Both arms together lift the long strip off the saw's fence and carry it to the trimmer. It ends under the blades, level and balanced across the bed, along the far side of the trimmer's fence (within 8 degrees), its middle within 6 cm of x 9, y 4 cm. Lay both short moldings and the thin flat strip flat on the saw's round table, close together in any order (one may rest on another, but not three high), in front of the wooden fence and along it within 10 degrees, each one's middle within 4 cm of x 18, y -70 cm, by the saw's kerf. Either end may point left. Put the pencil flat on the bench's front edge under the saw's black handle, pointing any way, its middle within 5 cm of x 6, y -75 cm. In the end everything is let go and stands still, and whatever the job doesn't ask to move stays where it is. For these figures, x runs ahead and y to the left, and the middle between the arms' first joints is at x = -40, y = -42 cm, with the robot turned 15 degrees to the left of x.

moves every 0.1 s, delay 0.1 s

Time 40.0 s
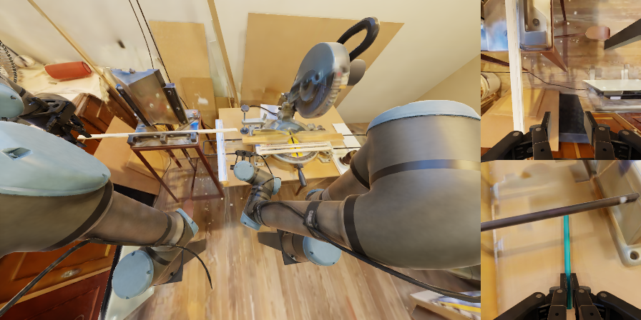C562 R509689336506588547599499489007 L338631335506600500510500401046

hold
R504492495499498500492
R508484490498496500492
R520474477494491500492
R530471468491487499492
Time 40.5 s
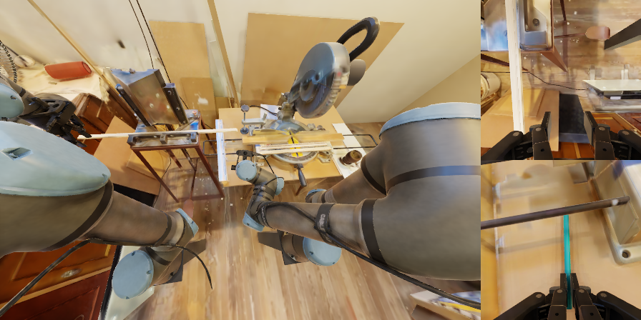C562 R511685334504589545600499492007 L338631335506600500510500401046

R542466460488482499492
R548464459488480499492
R556464465489479500492
R561466473490479500492
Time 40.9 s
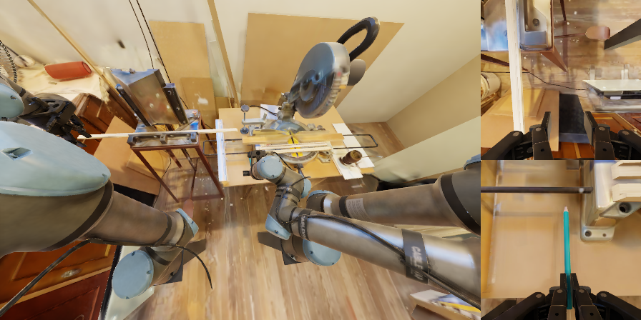C562 R526673320497595532599499514007 L338631335506600500510500401046

R567472487493481501492
R570476495495483501492
R572482503498485502492
R573485505499485502492
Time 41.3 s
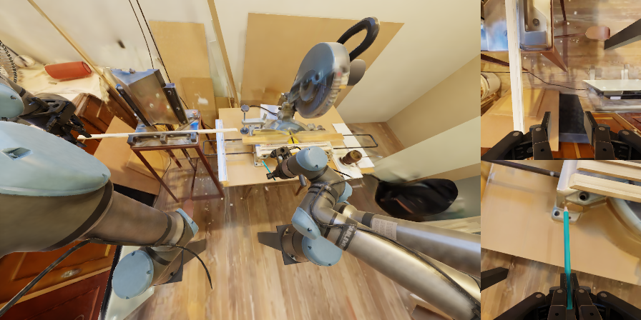C562 R550663315489597522593502537007 L338631335506600500510500401046

R575489506501485502492
R575489505503486502492
R575493503504486503492
R575494503505486503492
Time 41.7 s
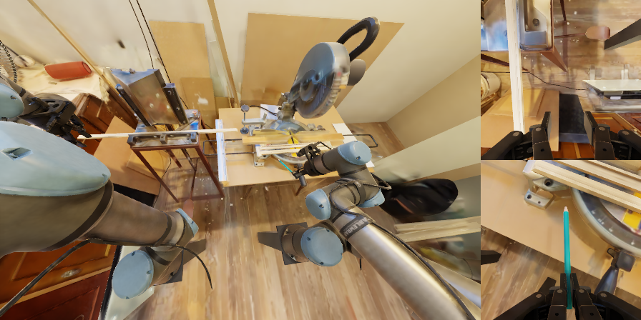C562 R578659316483596521584503554007 L338631335506600500510500401046

R576497502505486503492
R576498501505486502492
R574506500505484503492
R573512500505483502492
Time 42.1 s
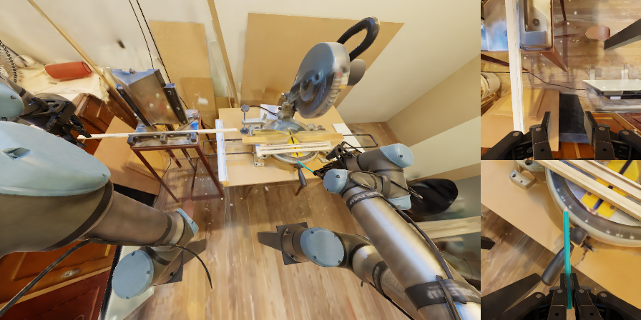C562 R605658316476594523573502568008 L338631335506600500510500401046

R561527499503481502492
R551536499502480500492
R529547500501478501492
R515549501502478500492
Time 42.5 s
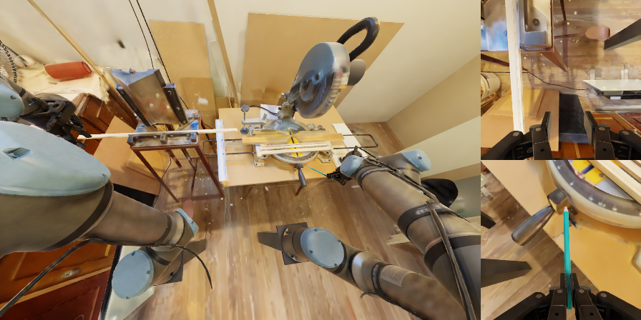C562 R626668315468593519554501584008 L338631335506600500510500401046

R492541505501480502492
R480531507501482502492
R467519512501484504492
R462515515501485504492
